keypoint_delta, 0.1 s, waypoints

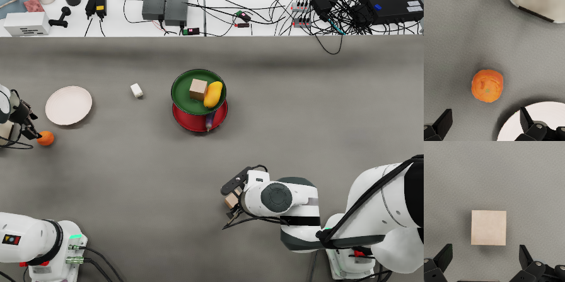R 127 951 166, -11 99 13, 77 0 63, 89. L -676 953 460, 1 100 0, -41 0 91, 89. Camera 1053, 2 92 39, 100 -2 0

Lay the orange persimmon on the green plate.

R500500500496499497503499502 L491543497500500500497500499
